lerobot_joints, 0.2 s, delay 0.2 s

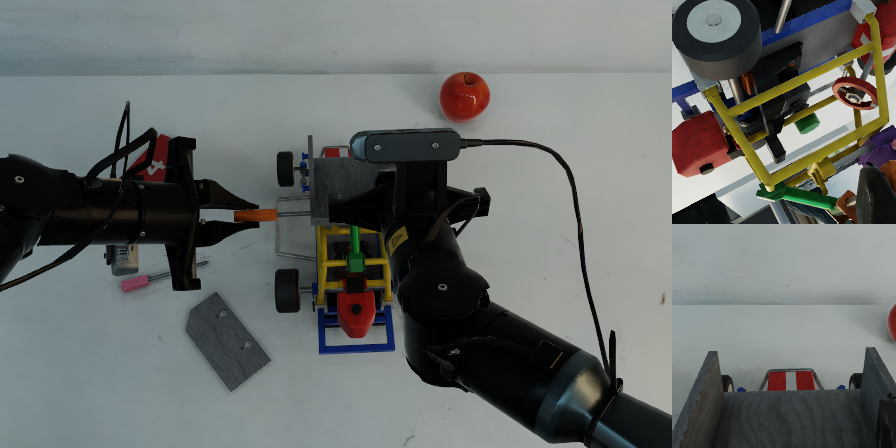R joints 45 102 -78 -77 40 92, 441 -42 243, 91 4 -40, 5 -100 -1, 5. L joints -4 98 -76 -56 53 -59, 410 117 201, 37 -70 -61, 88 4 47, 11. Camera 97 23 684, 53 0 -85, -1 -100 0
{"right_j1.pos": 45.2, "right_j2.pos": 101.6, "right_j3.pos": -77.7, "right_j4.pos": -77.4, "right_j5.pos": 40.1, "right_j6.pos": 92.4, "right_grip.pos": 5, "left_j1.pos": -3.7, "left_j2.pos": 98.4, "left_j3.pos": -76.1, "left_j4.pos": -55.9, "left_j5.pos": 53.3, "left_j6.pos": -58.8, "left_grip.pos": 11}

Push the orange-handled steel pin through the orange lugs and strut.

{"right_j1.pos": 45.2, "right_j2.pos": 101.6, "right_j3.pos": -77.7, "right_j4.pos": -77.4, "right_j5.pos": 40.1, "right_j6.pos": 92.3, "right_grip.pos": 0, "left_j1.pos": -5.9, "left_j2.pos": 98.8, "left_j3.pos": -77.1, "left_j4.pos": -55.0, "left_j5.pos": 52.0, "left_j6.pos": -60.5, "left_grip.pos": 0}
